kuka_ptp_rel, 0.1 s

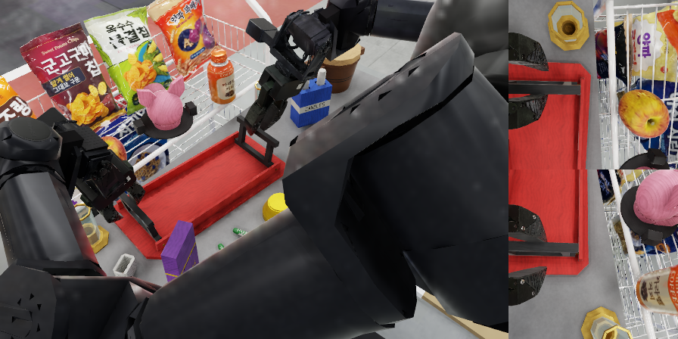R joints -29 -43 34 -95 -121 49 -61, 467 -187 67, 30 22 -93, -14 -95 -27, 32. L joints -46 31 -39 -73 106 69 47, 517 142 66, 22 -28 -93, -14 -96 26, 32. Camera -13 426 726, 44 -55 -71, -78 -62 0

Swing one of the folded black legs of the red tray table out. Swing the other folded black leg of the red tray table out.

R: PTP_REL {A1 0.01, A2 0.17, A3 0.04, A4 -0.07, A5 0.00, A6 -0.17, A7 -0.20}
R: GRIP(30.5)
L: PTP_REL {A1 -0.42, A2 0.47, A3 -1.39, A4 -0.16, A5 0.92, A6 -1.11, A7 -0.12}
L: GRIP(29.9)
